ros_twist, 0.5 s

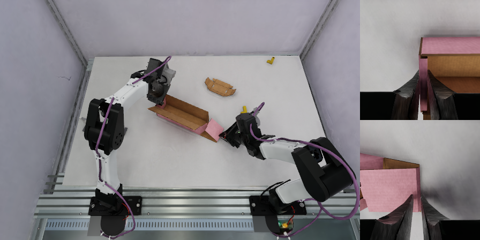R 287 -127 21, 65 31 -70, -38 -66 -65, 10. L 437 144 61, 41 -20 -89, -47 -88 -2, 8. Camera -167 21 946, 50 4 -87, 0 -100 -4

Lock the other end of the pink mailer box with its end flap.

right_twist: {linear: {x: 0.021, y: 0.033, z: 0.012}, angular: {x: -0.02, y: 0.01, z: -0.01}}
right_gripper: {position: 0.010}
left_twist: {linear: {x: 0.003, y: 0.008, z: 0.000}, angular: {x: 0.00, y: 0.00, z: 0.02}}
left_gripper: {position: 0.000}
